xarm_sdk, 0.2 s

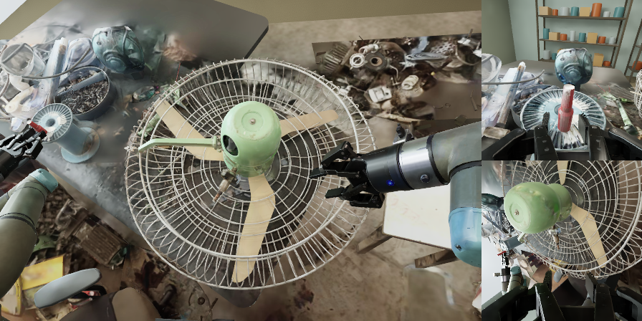R 366 -74 398, 6 70 -71, -57 -56 -60, 50. L 599 785 199, 89 -24 -38, -25 -97 2, 42. Camera 153 3 1021, 39 13 -91, 5 -99 -13
right.set_servo_cartesian([366.0, -73.8, 397.9, -139.7, 21.9, -28.3])
right.set_gripper_position(488)
left.set_servo_cartesian([598.6, 784.7, 198.6, 177.0, -67.7, -11.9])
left.set_gripper_position(408)

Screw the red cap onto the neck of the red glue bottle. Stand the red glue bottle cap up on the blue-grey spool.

right.set_servo_cartesian([365.9, -73.5, 397.9, -139.8, 22.0, -28.3])
right.set_gripper_position(486)
left.set_servo_cartesian([565.5, 793.6, 223.4, 177.4, -67.8, -12.2])
left.set_gripper_position(407)
